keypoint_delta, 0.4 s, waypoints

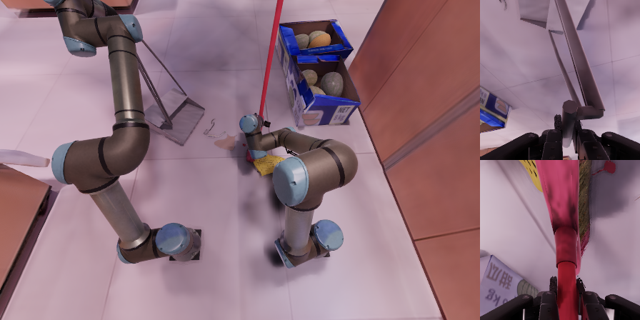R 105 888 737, 24 72 65, -94 2 33, 21. L -451 478 890, 23 71 67, -95 0 32, 13. Camera 1065, -1 87 48, 100 1 0

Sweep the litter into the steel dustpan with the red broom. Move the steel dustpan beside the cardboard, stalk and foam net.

R480508503480500507521499493 L517505518518499494492499501
